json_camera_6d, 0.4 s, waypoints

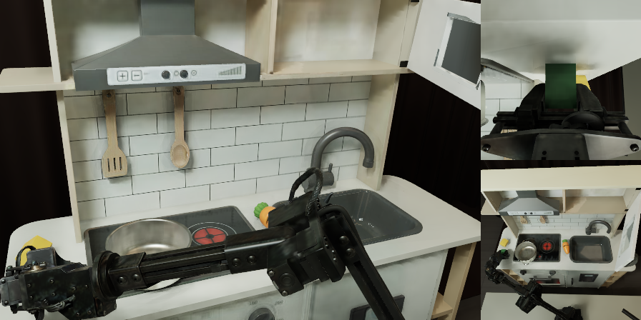R -257 152 578, -35 15 92, -92 10 -37, 26. Camera 460, 3 -92 -38
{"arm": {"position": [-0.257, 0.152, 0.578], "rotation": [0.149, 0.983, -0.104, -0.924, 0.101, -0.368], "gripper": 0.026}}

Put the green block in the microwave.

{"arm": {"position": [-0.227, 0.101, 0.566], "rotation": [0.153, 0.986, -0.072, -0.917, 0.115, -0.381], "gripper": 0.000}}
